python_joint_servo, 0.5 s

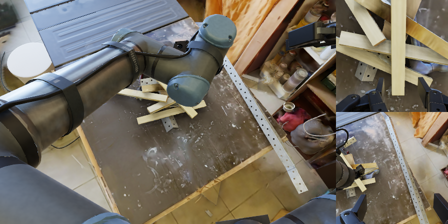R joints -73 -53 -112 -77 82 15, 369 -347 439, 49 -1 -87, -2 -100 -1, 88. L joints -125 -115 -94 -59 96 -70, 459 -166 117, 9 6 -99, 58 -82 0, 48. Camera 91 -13 779, 43 -11 -90, -13 -99 6
right.servo_j([-1.280, -0.929, -1.950, -1.340, 1.429, 0.266])
right.gripper.move(0.088)
left.servo_j([-2.177, -1.999, -1.645, -1.033, 1.673, -1.228])
left.gripper.move(0.048)

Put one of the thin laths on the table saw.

left.servo_j([-2.182, -2.078, -1.709, -0.891, 1.673, -1.233])
left.gripper.move(0.047)
